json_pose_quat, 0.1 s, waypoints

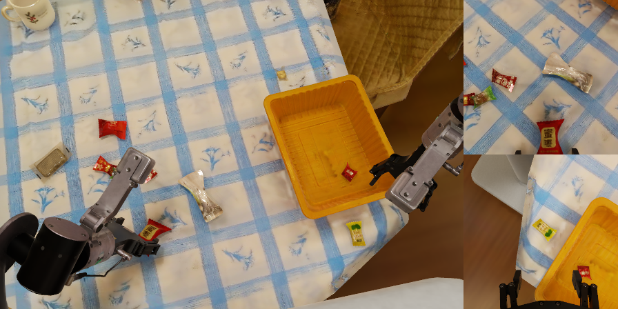R 265 -288 122, -19 28 -94, 84 54 -1, 70. L 328 178 74, 25 -28 -93, -72 -70 1, 71. Camera 119 53 861, 37 -10 -92, -27 -96 0
{"right": {"position": [0.265, -0.288, 0.122], "rotation": [0.150, -0.472, -0.865, -0.077], "gripper": 0.070}, "left": {"position": [0.328, 0.178, 0.074], "rotation": [0.081, 0.905, -0.380, 0.174], "gripper": 0.071}}

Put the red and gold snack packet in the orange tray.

{"right": {"position": [0.287, -0.319, 0.130], "rotation": [0.173, -0.583, -0.784, -0.128]}, "left": {"position": [0.315, 0.178, 0.063], "rotation": [0.069, 0.900, -0.398, 0.162]}}
